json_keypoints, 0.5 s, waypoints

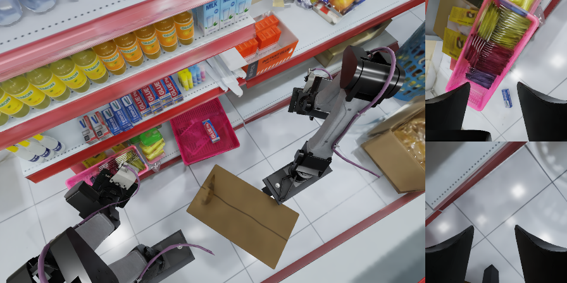R 227 -495 324, 48 -41 -78, -64 -77 0, 61. L 290 300 393, 66 -25 -71, -71 -50 -49, 70. Camera 14 59 1154, 30 -17 -94, -50 -87 0
{"right": {"points": [169.2, -446.4, 417.3, 253.3, -464.1, 324.3, 201.0, -526.3, 324.3]}, "left": {"points": [210.7, 329.8, 477.4, 258.0, 277.8, 370.3, 322.3, 322.5, 414.9]}}

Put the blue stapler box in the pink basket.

{"right": {"points": [169.2, -446.5, 417.4, 253.5, -463.7, 324.2, 200.8, -526.6, 324.3]}, "left": {"points": [189.7, 515.1, 420.6, 237.5, 447.0, 323.1, 294.3, 513.1, 346.5]}}
